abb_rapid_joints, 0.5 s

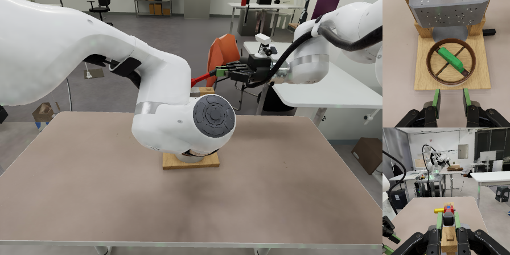R joints 20 20 -20 -105 94 84 -122, 599 -109 287, -8 100 0, 100 8 -1, 17. L joints -117 2 61 -130 53 138 -98, 401 -24 117, 63 6 -78, 10 -100 0, 40. Camera -78 -1 563, 79 -2 -61, -1 -100 3
T_ROB_R: MoveAbsJ [20.2,20.3,-19.6,-104.5,93.9,83.8,-121.5], vmax, fine, tool0;
T_ROB_R: g_MoveTo 16.7;
T_ROB_L: MoveAbsJ [-117.1,2.4,61.3,-129.7,53.4,138.0,-98.2], vmax, fine, tool0;
T_ROB_L: g_MoveTo 39.7;

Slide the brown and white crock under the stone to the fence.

T_ROB_R: MoveAbsJ [26.8,12.9,-21.0,-98.1,76.2,96.7,-107.1], vmax, fine, tool0;
T_ROB_R: g_MoveTo 0.0;
T_ROB_L: MoveAbsJ [-116.9,11.0,59.9,-133.1,61.0,144.1,-111.1], vmax, fine, tool0;
T_ROB_L: g_MoveTo 40.2;
